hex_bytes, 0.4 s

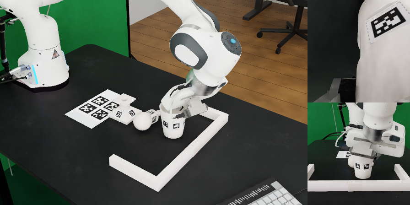R 86 649 978, -39 87 29, -77 -13 -63, 9. Camera 740, 0 55 84, 100 0 0

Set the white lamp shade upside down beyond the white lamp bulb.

80F7FA812800800800FFF
